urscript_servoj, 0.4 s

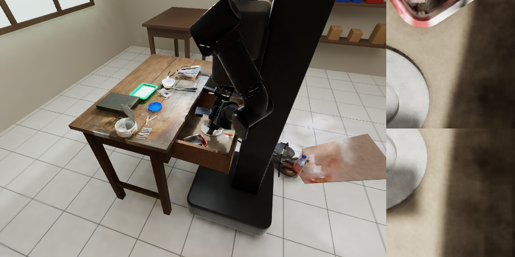R joints 43 -29 28 -109 -41 29 -20, 64 -116 -129, 28 30 -91, 12 -95 -28, 45. L joints 39 18 -41 -100 44 13 35, 47 14 -131, 34 -23 -91, 12 -95 28, 44. Camera -142 873 687, 24 -70 -68, -95 -32 -1
servoj([0.7434, -0.5006, 0.4848, -1.9100, -0.7122, 0.5095, -0.3518]) # right
rq_move(147) # right
servoj([0.6865, 0.3093, -0.7226, -1.7510, 0.7690, 0.2294, 0.6188]) # left
rq_move(149) # left

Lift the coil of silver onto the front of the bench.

servoj([0.6921, -0.4610, 0.5095, -1.7911, -0.6769, 0.4645, -0.3073]) # right
rq_move(148) # right
servoj([0.6453, 0.2712, -0.7233, -1.6319, 0.7545, 0.1919, 0.5659]) # left
